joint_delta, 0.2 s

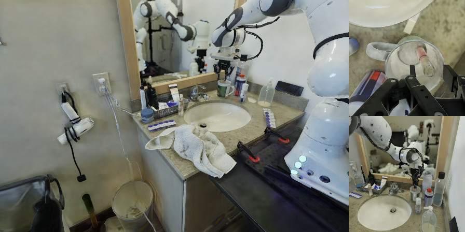R joints -17 41 -6 -84 6 126 39, 668 -263 127, 0 0 -100, 91 42 0, 44. Camera -104 622 498, 72 -46 -51, -54 -84 0

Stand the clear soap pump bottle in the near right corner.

R498441492474497467500499
